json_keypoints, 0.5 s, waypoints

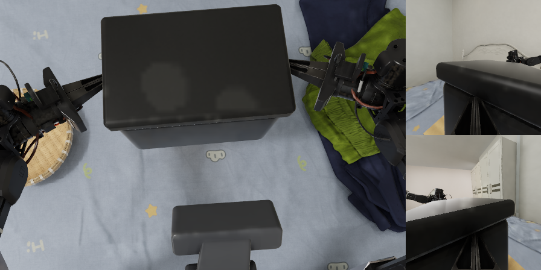R 426 -159 256, 43 89 -15, 89 -45 -9, 0. L 424 163 257, 48 -86 -17, -87 -49 8, 0. Camera 180 11 835, 22 -2 -97, -8 -100 0
{"right": {"points": [374.0, -265.6, 274.2, 417.0, -154.5, 256.6, 434.8, -163.5, 254.8]}, "left": {"points": [366.9, 266.8, 277.4, 415.6, 158.4, 258.3, 432.9, 168.3, 256.7]}}

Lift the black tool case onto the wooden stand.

{"right": {"points": [429.3, -254.6, 299.6, 468.1, -141.0, 290.8, 486.4, -149.0, 290.6]}, "left": {"points": [424.3, 254.5, 302.8, 466.5, 142.2, 292.4, 484.6, 150.8, 292.4]}}
